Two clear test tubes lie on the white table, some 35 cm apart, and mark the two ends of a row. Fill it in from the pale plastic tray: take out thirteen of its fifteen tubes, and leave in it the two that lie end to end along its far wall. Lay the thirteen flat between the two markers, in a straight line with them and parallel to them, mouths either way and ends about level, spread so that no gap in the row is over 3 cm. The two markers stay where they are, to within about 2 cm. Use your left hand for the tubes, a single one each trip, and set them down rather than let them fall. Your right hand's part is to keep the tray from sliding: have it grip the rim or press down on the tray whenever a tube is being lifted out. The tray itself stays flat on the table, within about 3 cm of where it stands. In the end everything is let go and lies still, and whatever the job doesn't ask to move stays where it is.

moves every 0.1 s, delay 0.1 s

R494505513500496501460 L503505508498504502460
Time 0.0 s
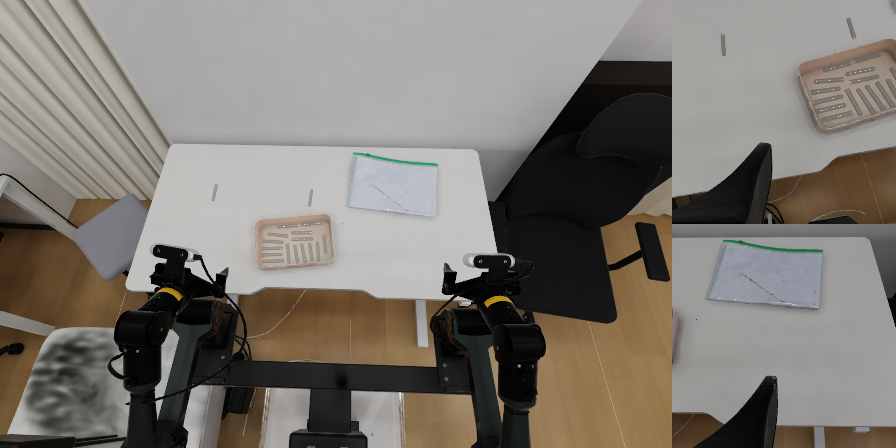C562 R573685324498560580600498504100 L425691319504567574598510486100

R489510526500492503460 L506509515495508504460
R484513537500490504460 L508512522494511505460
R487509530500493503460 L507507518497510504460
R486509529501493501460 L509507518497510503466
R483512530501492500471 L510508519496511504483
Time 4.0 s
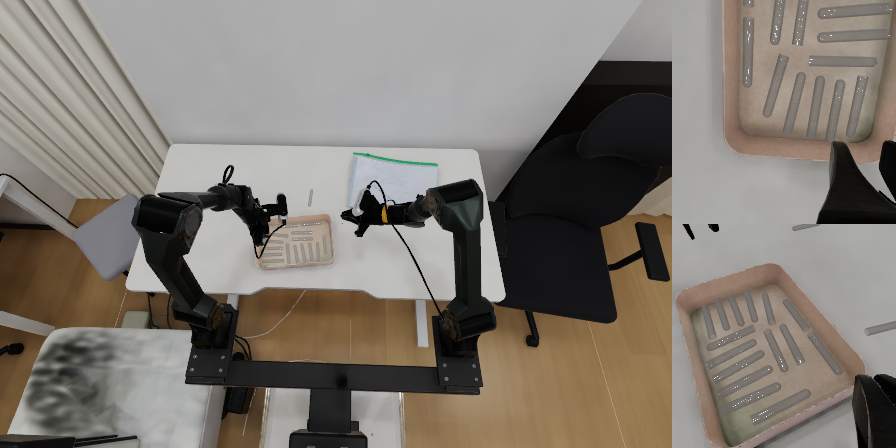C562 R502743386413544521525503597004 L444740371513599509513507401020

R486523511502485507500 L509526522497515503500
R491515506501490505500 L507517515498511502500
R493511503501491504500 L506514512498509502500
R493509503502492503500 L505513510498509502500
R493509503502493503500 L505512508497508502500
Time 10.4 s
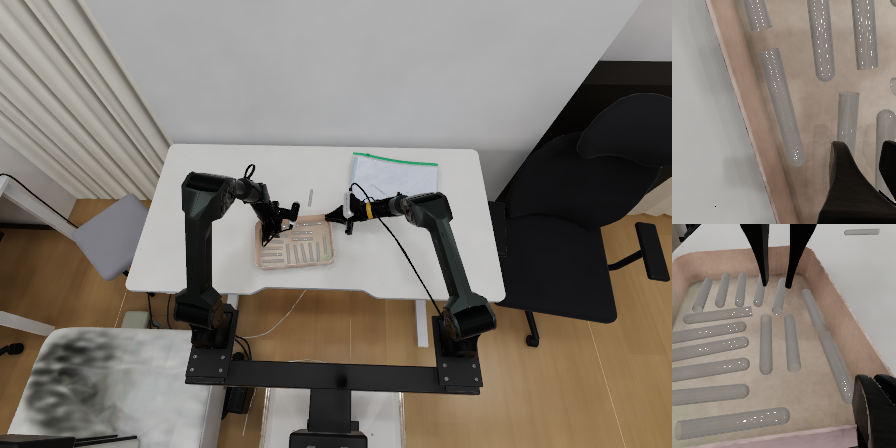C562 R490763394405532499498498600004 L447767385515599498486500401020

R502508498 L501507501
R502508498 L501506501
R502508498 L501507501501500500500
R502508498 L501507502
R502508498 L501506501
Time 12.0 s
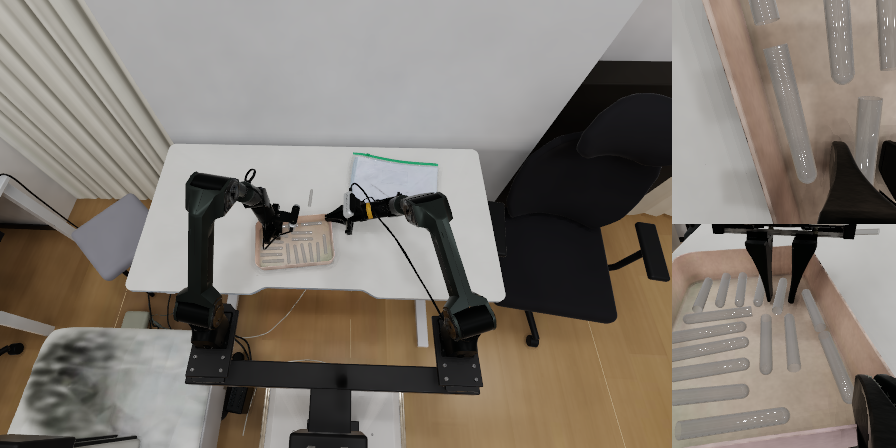C562 R490763394405532499498498600004 L447772386516599500486502401012

R502508498 L500487499
R502508498 L499476499
R502508498 L494468503500492500500
R502508498 L489467503498485500490
R502508498 L481473507497479500490
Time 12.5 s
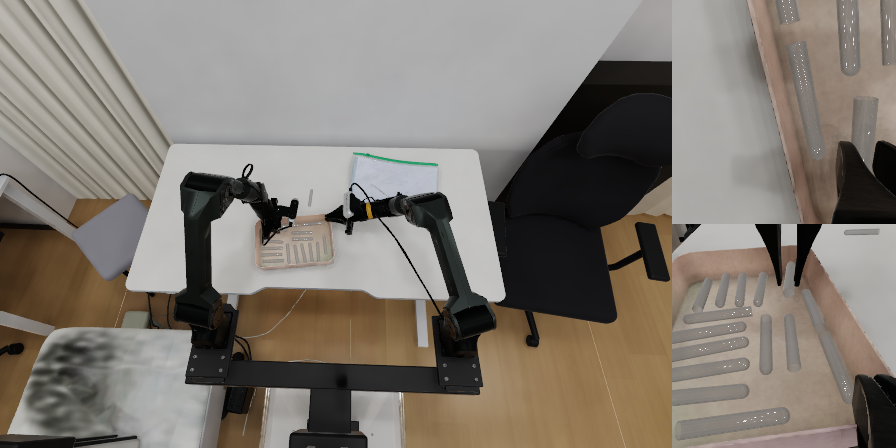C562 R490763394405532499498498600004 L445764389516599504494505400012

R502508498 L476479510497477500490
R502508498 L473486515498476500490
R502508498 L472490518499477500490
R502508498 L472493519499477500490
R502508498 L471496519499477500490
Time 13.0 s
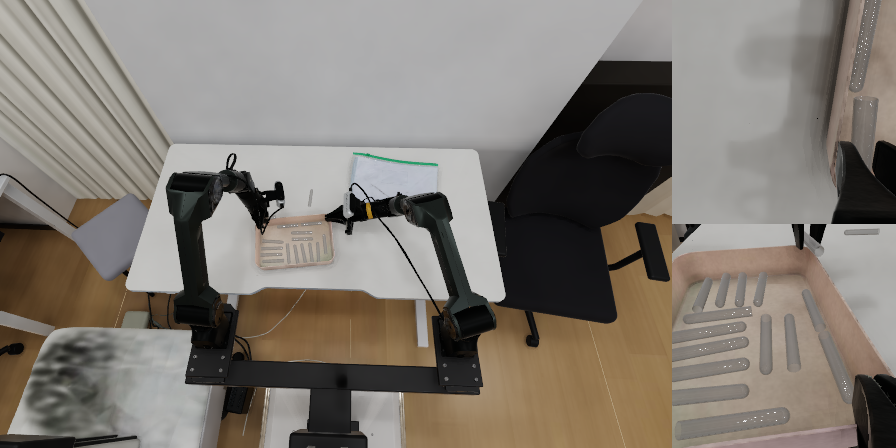C562 R490763394405532499498498600004 L435759395514599508528504404012

R502508498 L471498518498477499490
R502508498 L471500517498477499490
R502508498 L471500517498477499490
R502508498 L471500517498477500490
R502508498 L472499518498477500490
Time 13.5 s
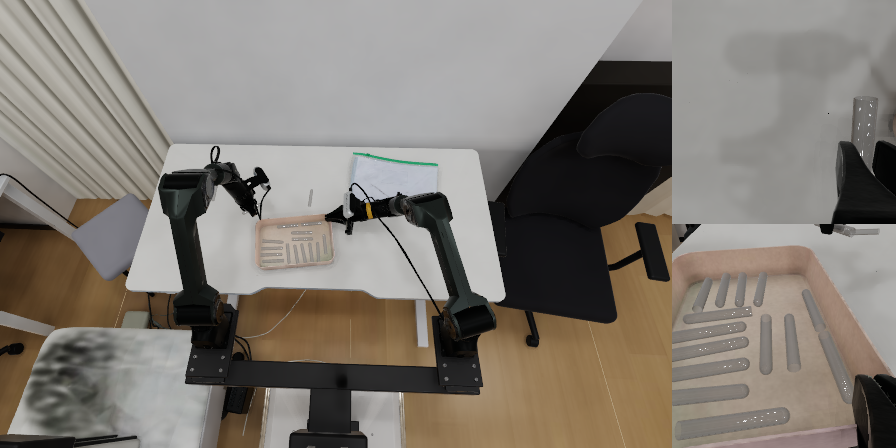C562 R490763394405532499498498600004 L423759403511599512558504419012

R502508498 L472499518498477500490
R502508498 L471499518498476499490
R502508498 L471499517498476499490
R502508498 L471499517498476499490
R502508498 L471499517498477500490
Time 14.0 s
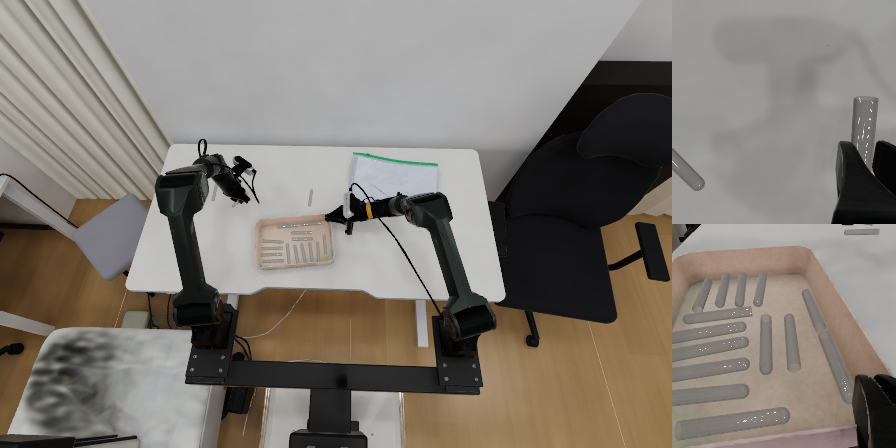C562 R490763394405532499498498600004 L412759412506599515583504444012

R502508498 L472499518498477500490
R502508498 L471499518498477500490
R502508498 L471499518498477499490
R502508498 L471499517498477499490
R502508498 L480498510498484500490
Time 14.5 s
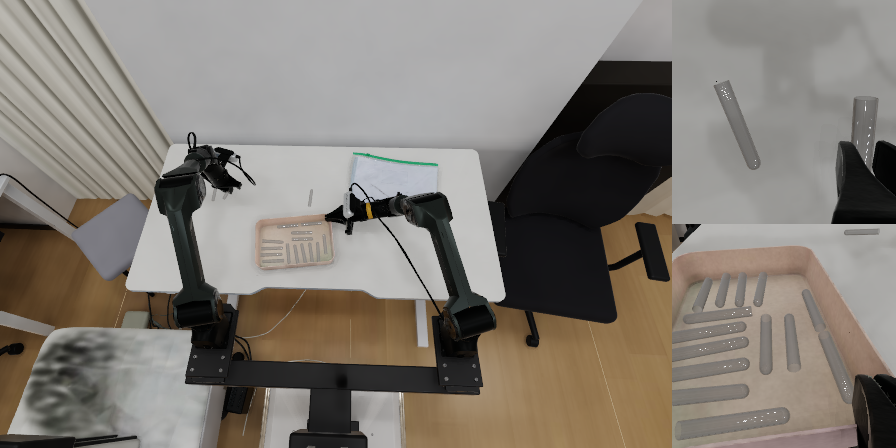C562 R490763394405532499498498600004 L401760421501599515596503474012

R502508498 L482498508498487500490
R502508498 L484499509498489500490
R502508498 L484499509499489500490
R502508498 L486499507499490500490
R502508498 L490502504499494500490
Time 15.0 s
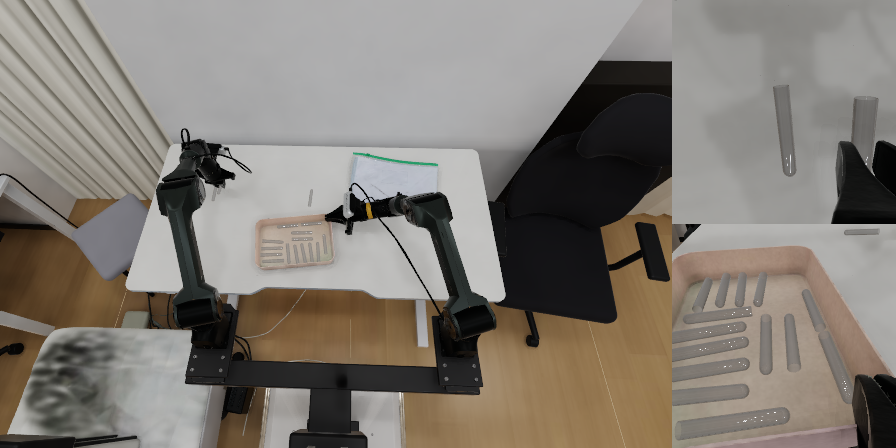C562 R490763394405532499498498600004 L395760426498599515600503491012

R502509498 L494504502
R502508498 L496506500
R502508498 L497506500
R502508498 L497503500
R502508498 L501501498
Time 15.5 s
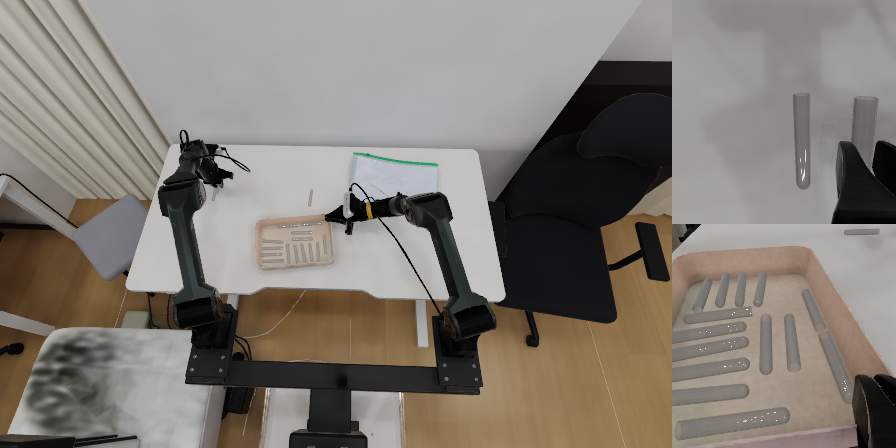C562 R490763394405532499498498600004 L393764427498599514600503494012

R502509498 L504500496
R502508498 L504500496
R502508498 L503497499
R502508498 L501494503
R502508498 L500494503
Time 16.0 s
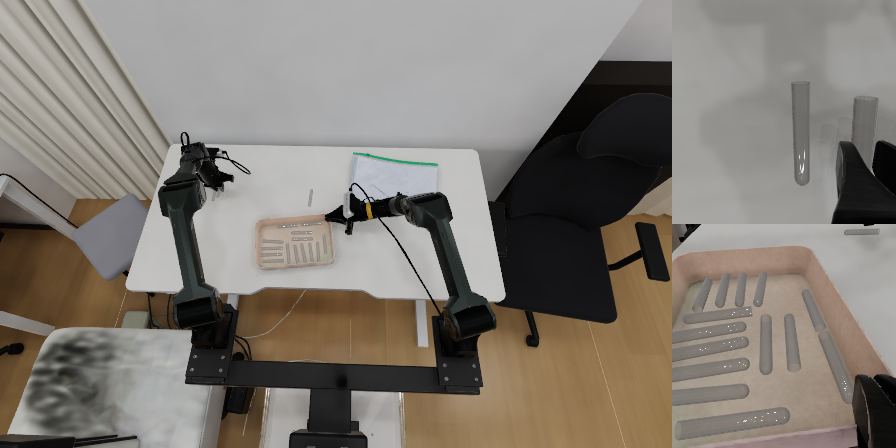C562 R490763394405532499498498600004 L394765425498599512600503494012

R502508498 L500494503
R502508498 L501494503
R502508498 L501494503
R502508498 L501494503
R502508498 L501494503
R502508498 L501494503
R502508498 L500494503
R502508498 L500494503
R502508498 L501494503
R502508498 L501494503
R502508498 L501493503
R502508498 L501494503
R502508498 L501494503
R502508498 L501494503
R502508498 L501493503
R502508498 L501494503
R502508498 L500495503
R502508498 L500496502
R502508498 L500496502
R502508498 L500496502
R502508498 L500496502
R502508498 L500501501
R502508498 L500507500
R502508498 L499512499
R502508498 L500516498
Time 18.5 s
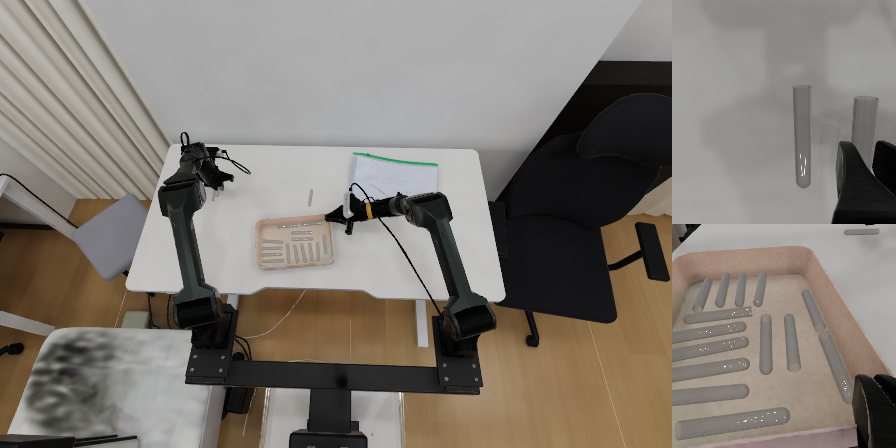C562 R490763394405532499498498600004 L394766425498599514600503494012

R502508498 L501514497
R502508498 L501514497
R502508498 L501513497
R502508498 L501513498
R502508498 L501510499
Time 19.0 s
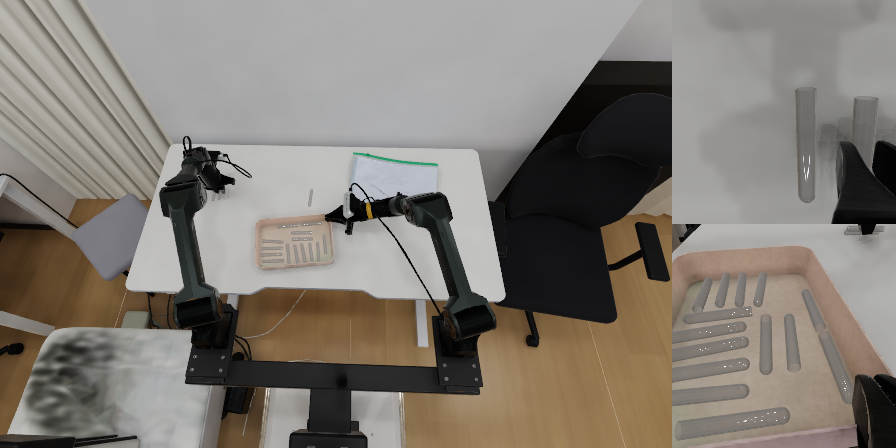C562 R490763394405532499498498600004 L394770425497599514600503494012

R502508498 L501510499
R502508498 L501510499
R502508498 L501510501
R502508498 L500509501
R502508498 L500507501
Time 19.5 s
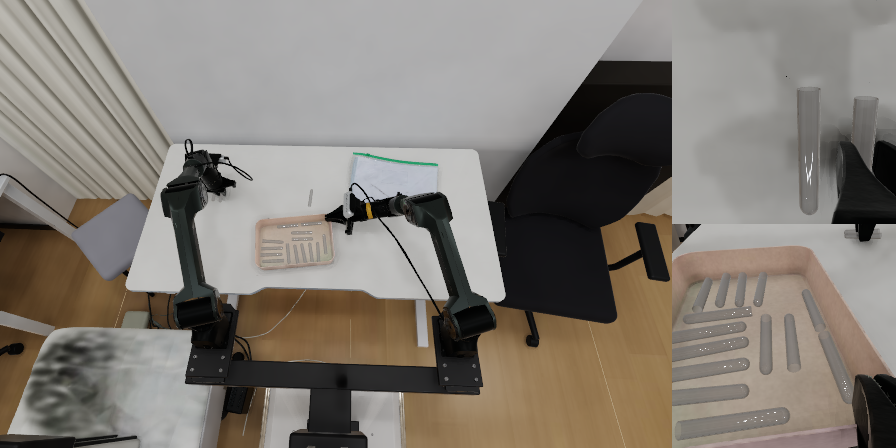C562 R490763394405532499498498600004 L394773425497599514600503494012

R502508498 L501507499
R502508498 L501507498
R502508498 L501507498
R502508498 L501507498
R502508498 L502507497
R502508498 L502507497
R502508498 L502507497
R502508498 L502507497
R502508498 L502507497
R502508498 L501507497
R502508498 L501507497
R502508498 L501507497
R502508498 L502507497
R502508498 L502507497
R502508498 L502507497
R502508498 L501507497
R502508498 L501507497
R502508498 L501506496
R502508498 L501506496
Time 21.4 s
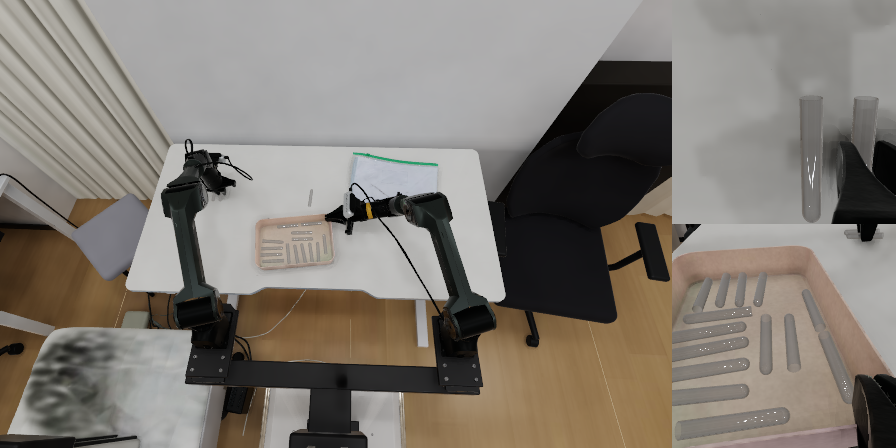C562 R490763394405532499498498600004 L393773425497599515600504494012

R502508498 L501507496
R502508498 L501507496
R502508498 L501506496
R502508498 L502506496
R502508498 L502507496
R502508498 L501503496498501500514
R502508498 L501500496498501500508
R502508498 L502488495498502500500
R502508498 L503476495498504500500
R502508498 L509467490498511500500
R502508498 L514461487499518500500
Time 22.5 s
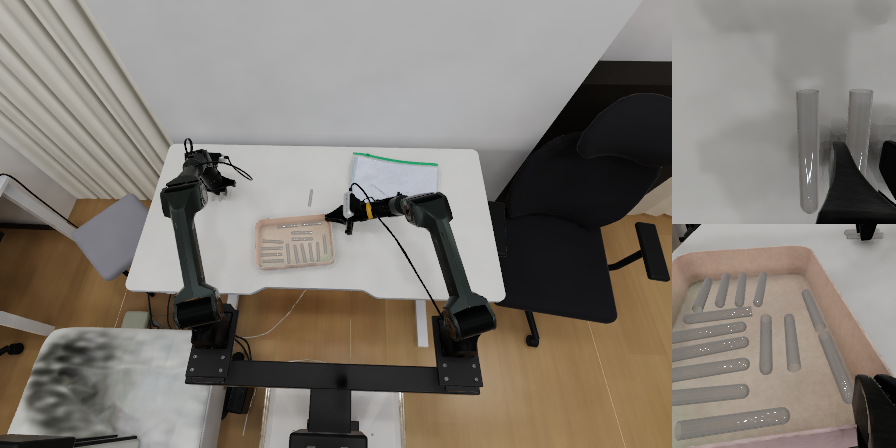C562 R490763394405532499498498600004 L394769424497599513599504491020

R502508498 L521468481499523500500
R502508498 L529477478499525499500
R502508498 L534485477500525499500
R502508498 L535490478501525499500
R502508498 L535492478502525500500
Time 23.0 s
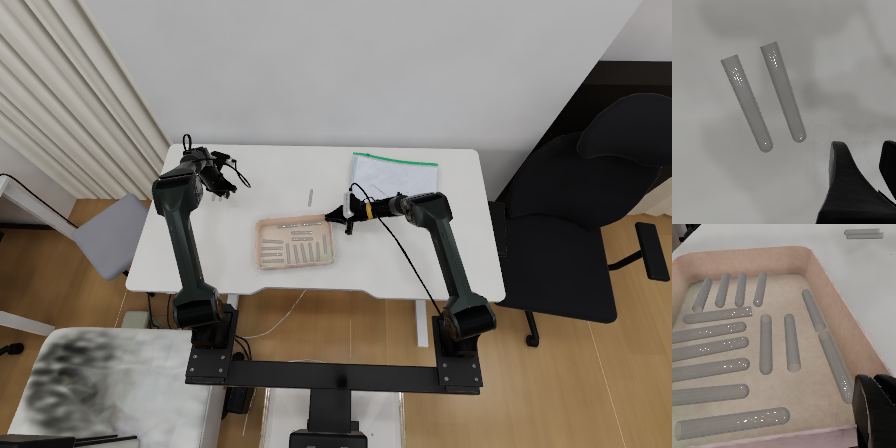C562 R490763394405532499498498600004 L402761414502599510591502458020

R502508498 L534493478502525500500
R502508498 L534493478502525500500
R502508498 L534493478501525500500
R502508498 L534493478501524499500
R502508498 L534494477501524499500
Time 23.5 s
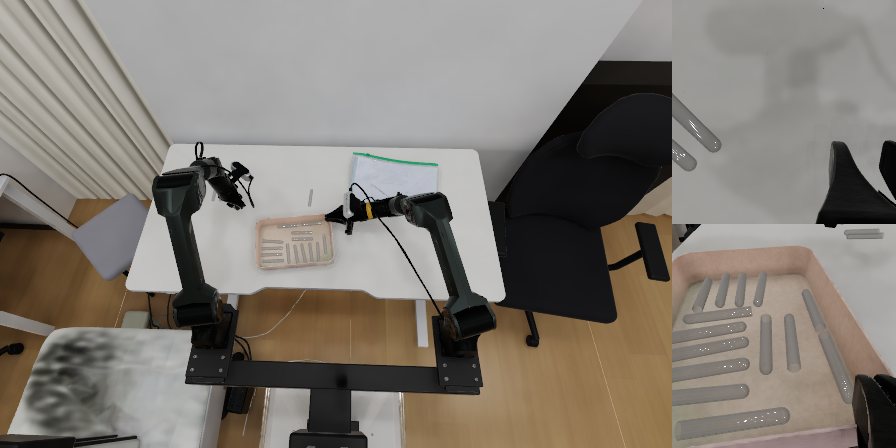C562 R490763394405532499498498600004 L413760403506599508571501429020

R502508498 L534494477501524499500
R502508498 L534495476501525500500
R502508498 L534495476501525500500
R502508498 L534495476501524499500
R502508498 L533495476501524499500
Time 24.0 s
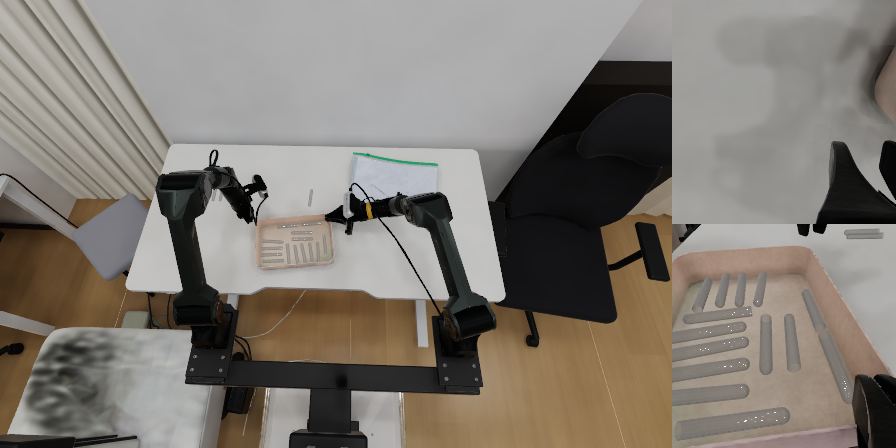C562 R490763394405532499498498600004 L425760393509599505542500409020

R502508498 L533495475501524499500
R502508498 L533496475501524499500
R502508498 L532498476501523499500
R502508498 L523498483500516500500
R502508498 L519501486500514500500
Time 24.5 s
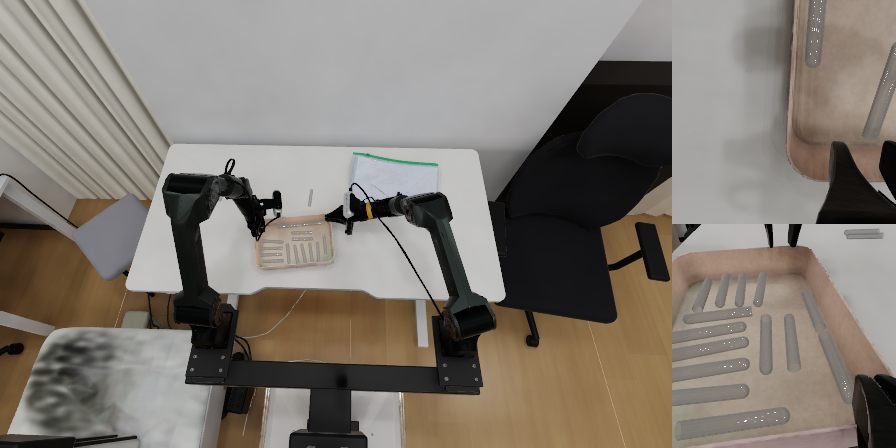C562 R490763394405532499498498600004 L436760384511599501510500401020

R502508498 L516503488500512500500
R502508498 L515505488501513500500
R502508498 L513505488500512500500
R502508498 L509503491500508499500
R502508498 L506505493499504499500
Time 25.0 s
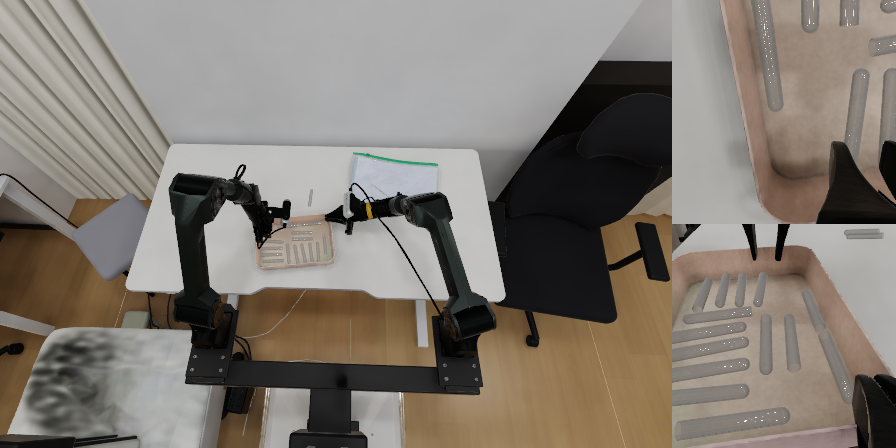C562 R490763394405532499498498600004 L441761381511599500495501400020

R502508498 L504508495
R502508498 L504509495499502500500
R502508498 L505509495
R502508498 L505508495
R502508498 L504508495
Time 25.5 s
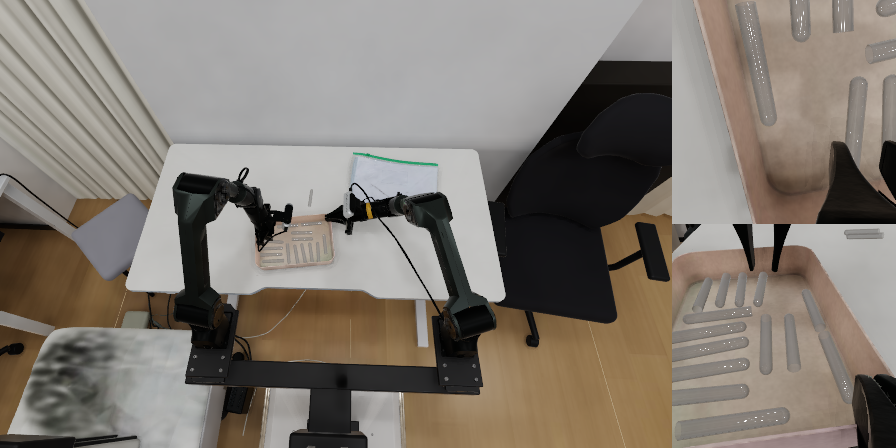C562 R490763394405532499498498600004 L442765381511599500493501400020

R502508498 L503505495
R502508498 L503503495
R502508498 L503501496
R502508498 L503501496
R502508498 L502501496
R502508498 L502500496
R502508498 L503500496
R502508498 L503500496
R502508498 L503500496
R502508498 L503500496
R502508498 L502500496
R502508498 L502500497
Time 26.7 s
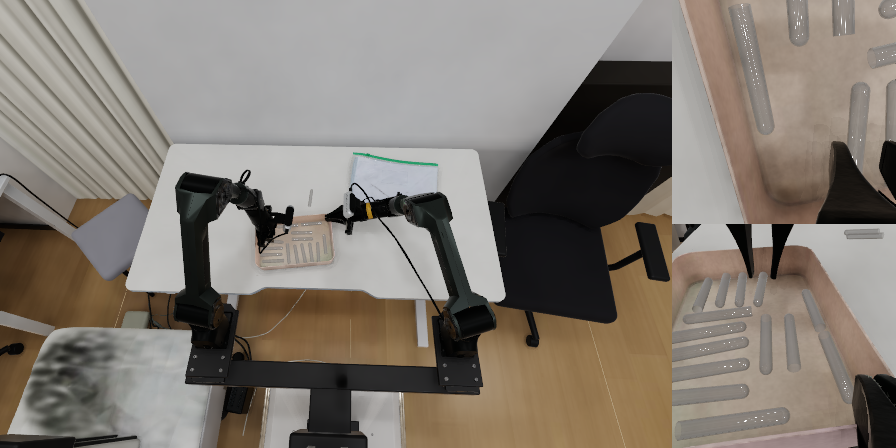C562 R490763394405532499498498600004 L442766380512599500493501400020

R502508498 L501500498
R502508498
R502508498
R502508498
R502508498
R502508498
R502508498
R502508498 L500503498
R502508498 L501507497
R502508498 L501511497
R502508498 L500513499501500500500
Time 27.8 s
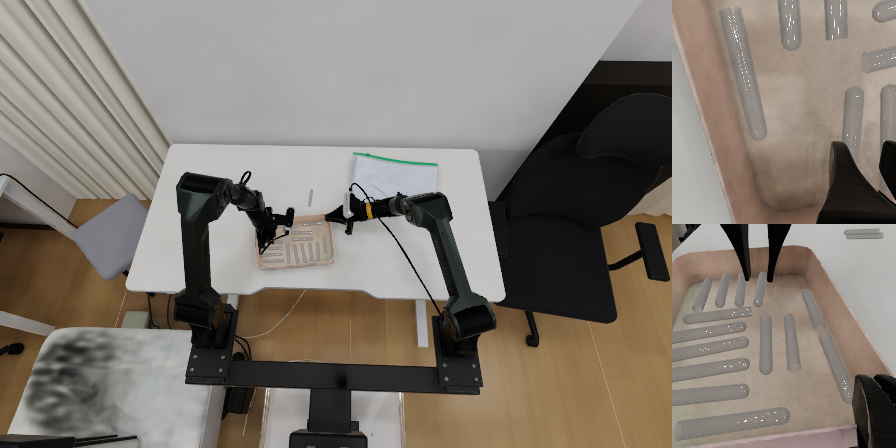C562 R490763394405532499498498600004 L443768379512599499493500400020

R502508498 L500512501
R502508498 L500511501
R502508498 L500507501
R502508498 L500504501
R502508498 L500501502501499499488
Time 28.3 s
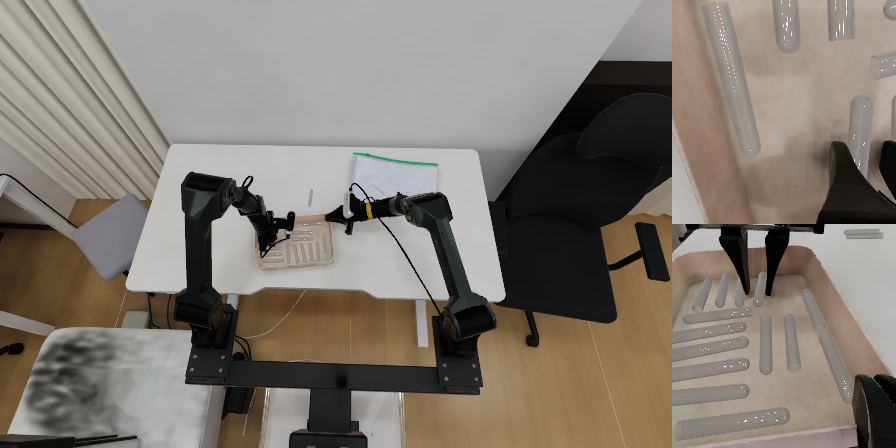C562 R490763394405532499498498600004 L443772379512599500493501400020

R502508498 L500501502501499499488
R502508498 L499501501501500500495
R502508498 L498501501
R502508498 L498501501
R502508498 L498488501500499500490
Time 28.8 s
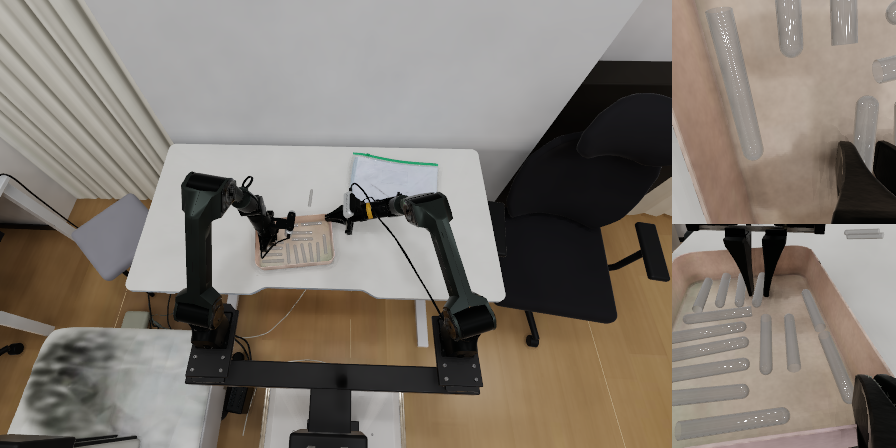C562 R490763394405532499498498600004 L443772379513599500493501400012

R502508498 L498476501500498500490
R502508498 L494463505501490500490
R502508498 L491457506500483501490
R502508498 L483462512499477501490
R502508498 L476468518498475501490
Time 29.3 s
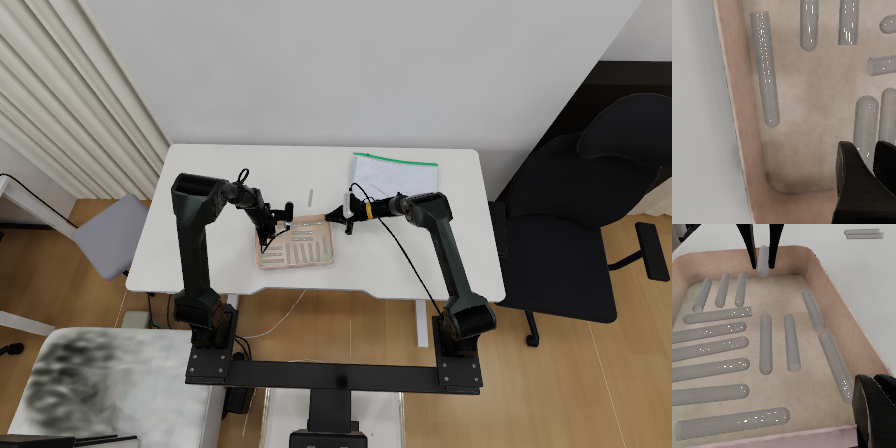C562 R490763394405532499498498600004 L442759381512599504507503400012

R502508498 L469479526499474500490
R502508498 L466486532500474500490
R502508498 L475492524500483500490
R502508498 L475496523499483501490
R502508498 L472499524498481501490
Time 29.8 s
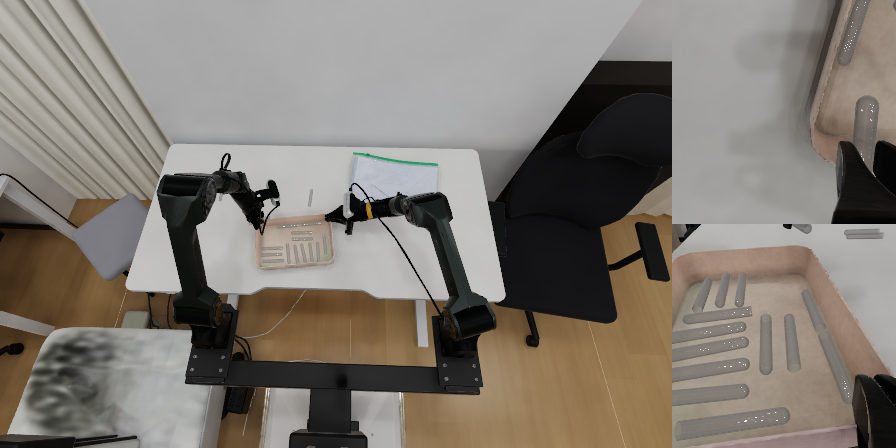C562 R490763394405532499498498600004 L433755390511599507537503407012

R502508498 L478499519499484501490
R502508498 L474499521499483501490
R502508498 L470499525499481500490
R502508498 L476498520499484500490
R502508498 L473498521499482501490
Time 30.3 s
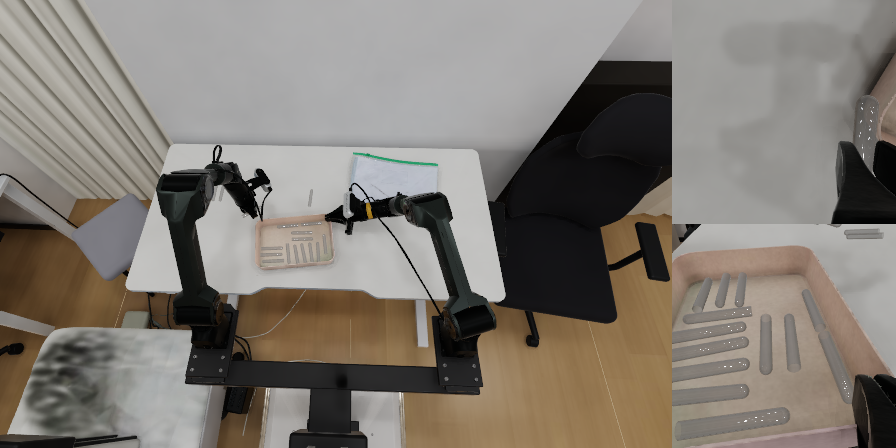C562 R490763394405532499498498600004 L424755399508599509558502419012

R502508498 L471498524499480501490
R502508498 L477498519499485501490
R502508498 L473498521500483501490
R502508498 L469498525499480501490
R502508498 L475497520499484500490
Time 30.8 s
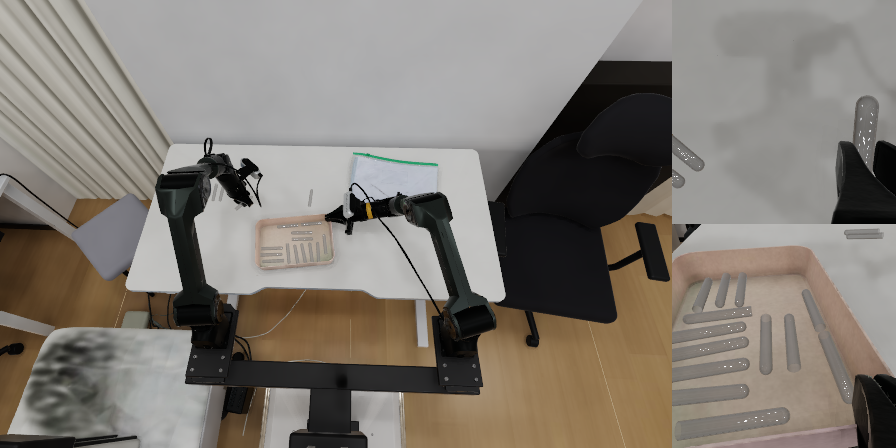C562 R490763394405532499498498600004 L417756408506599510575502434012

R502508498 L472497521499482500490
R502508498 L469497523499481501490
R502508498 L475497518500484501490
R502508498 L472498520500482501490
R502508498 L469500524499480501490
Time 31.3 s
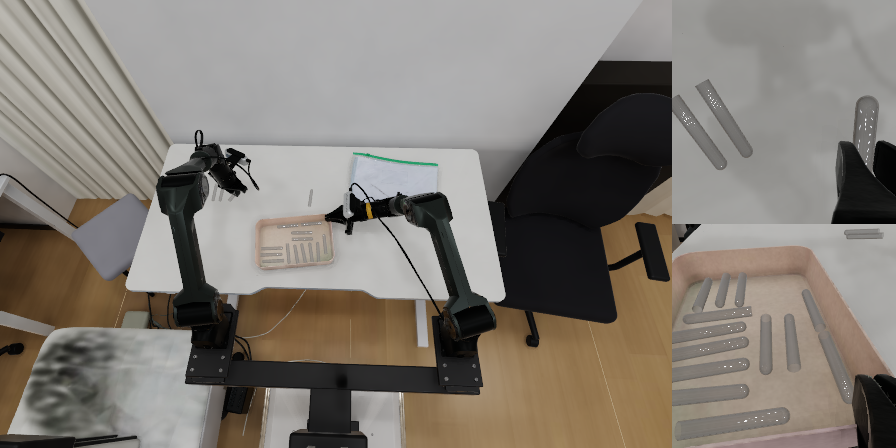C562 R490763394405532499498498600004 L409756416503599511588502453012

R502508498 L475499518499483501490
R502508498 L474507516499482501490
R502508498 L475515516499481501490
R502508498 L479514513499484501490
R502508498 L482516508499485501490
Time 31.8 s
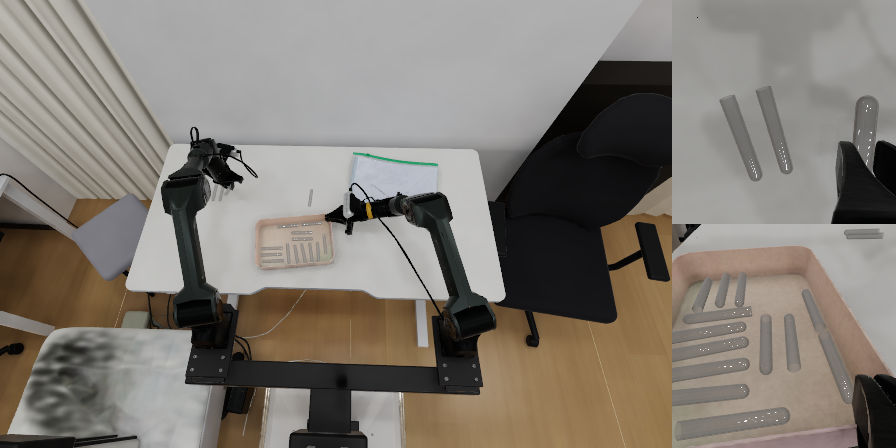C562 R490763394405532499498498600004 L403762424501599511597502476012

R502508498 L485515506500486501490
R502508498 L486515506500486501490
R502508498 L487512505500488502490
R502508498 L488509503500493502490
R502509498 L490506503501496502490
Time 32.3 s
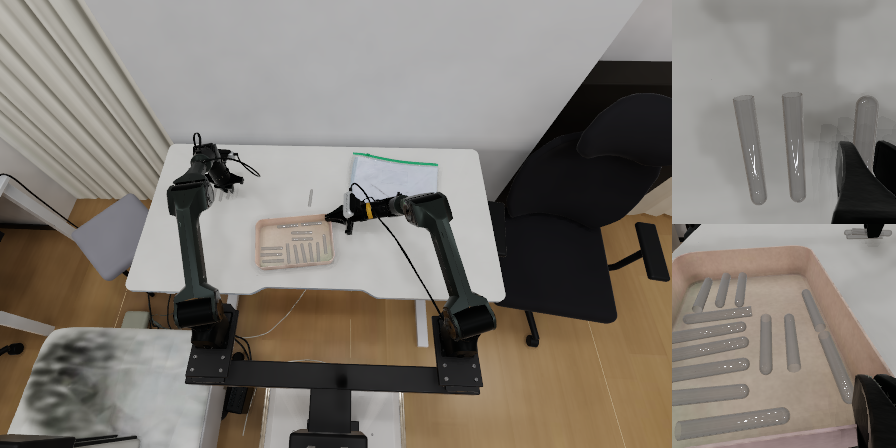C562 R490763394405532499498498600004 L401769425499600509600502490012

R502508498 L491505503
R502508498 L491504504
R502508498 L490502506502498502490
R502508498 L492500505503498502490
R502508498 L494501502502498502490
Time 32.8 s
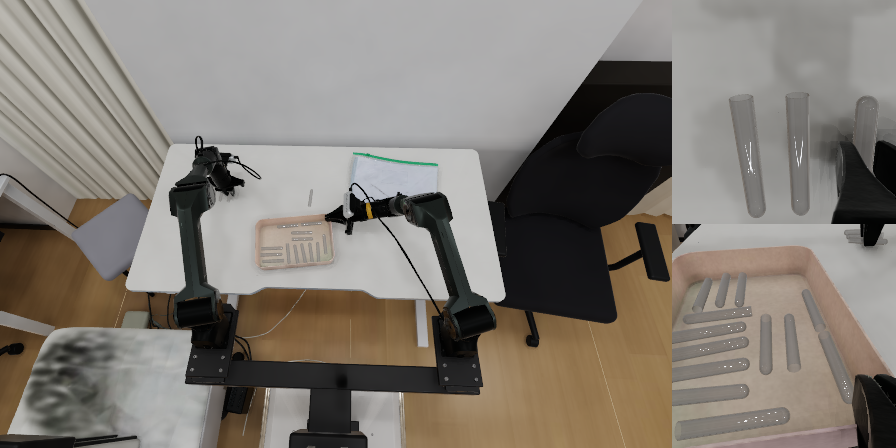C562 R490763394405532499498498600004 L401772425499600508600502491012

R502508498 L495501501
R502508498 L495500500
R502508498 L494500500
R502508498 L493500500
R502508498 L493500500
R502508498 L493500500
R502508498 L493500500
R502508498 L493500500
R502508498 L495500500
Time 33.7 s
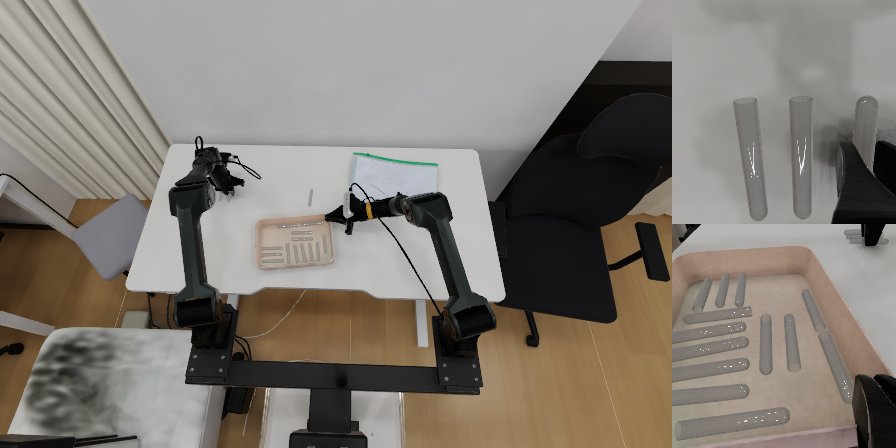C562 R490763394405532499498498600004 L401772425498600509600503492012

R502508498 L497500500
R502509498 L497500500
R502508498 L497500500
R502508498 L497500500
R502508498 L498500500
R502508498 L498500500
R502508498 L498500500
R502508498 L498500500
R502508498 L497500500
R502508498 L498500500
R502508498
R502508498 L498500500
R502508498
R502508498
R502508498
R502508498
R502508498 L498500500500500500514
R502508498 L499500500500500500508
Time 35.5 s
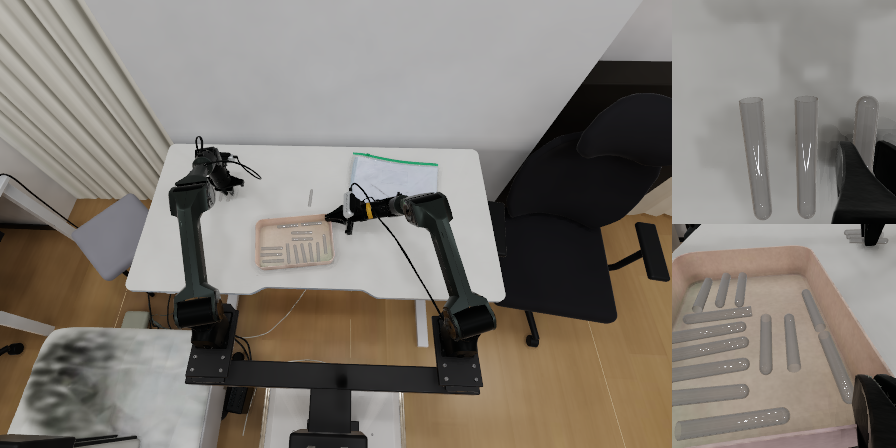C562 R490763394405532499498498600004 L401772425497600509600504492014

R502508498
R502508498
R502508498 L499498501
R502508498 L499498501
R502508498 L499498501
R502508498 L500485500501502500500
R502508498 L501473499501503500500
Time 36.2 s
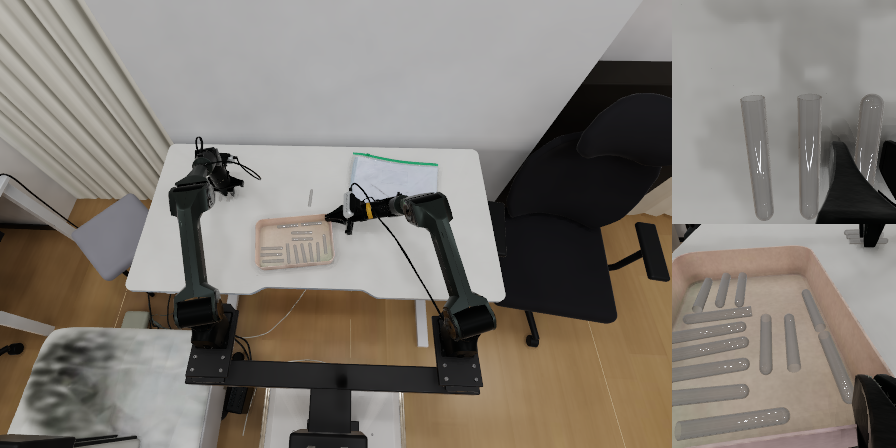C562 R490763394405532499498498600004 L400773424497600508600504492020

R502508498 L509465493501511500500
R502508498 L515462487501519500500
R502508498 L523471478500524500500
R502508498 L529481475501525500500
R502508498 L535489473501526499500
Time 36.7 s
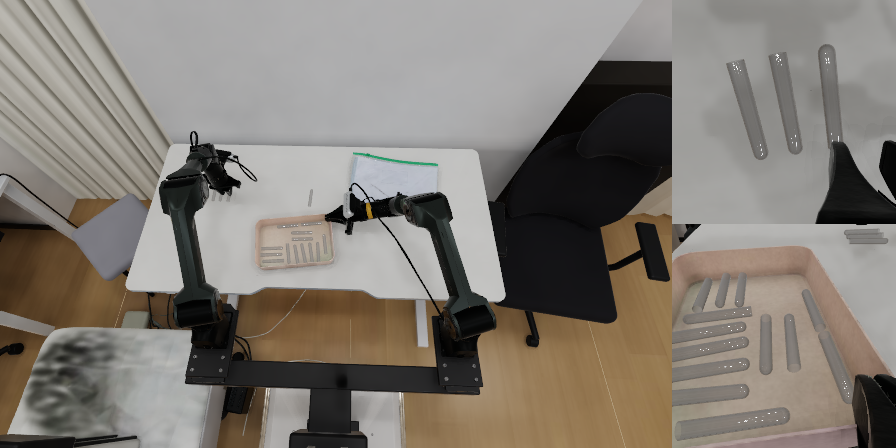C562 R490763394405532499498498600004 L403761416498600507596504471020

R502508498 L537493473501526499500
R502508498 L526494484502518499500
R502508498 L525494485502518499500
R502508498 L527494481502520499500
R502508498 L522495486502516499500
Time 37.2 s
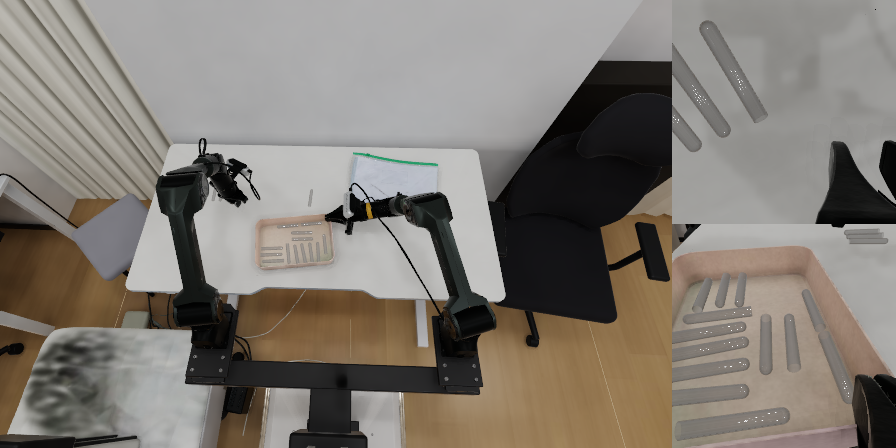C562 R490763394405532499498498600004 L412760405502600506583502444020

R502508498 L525496483502517499500
R502508498 L528495479502519499500
R502508498 L533495473501523499500
R502508498 L535496472501525499500
R502508498 L525496483501518499500
